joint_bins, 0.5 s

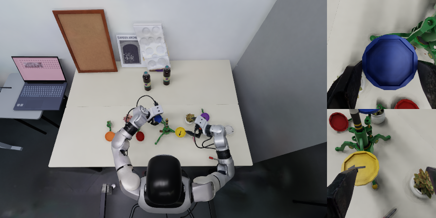R joints -35 -50 2 -8 23 46 64, 331 -129 144, 38 76 -53, 89 -45 -1, 82. L joints -85 40 -56 23 -24 56 -62, 376 65 117, 18 -46 -87, -94 -33 -2, 61. Camera -9 14 1030, 44 1 -90, 3 -100 1

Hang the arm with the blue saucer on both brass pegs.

128 128 128 128 128 128 128 255 126 124 126 141 131 120 124 65
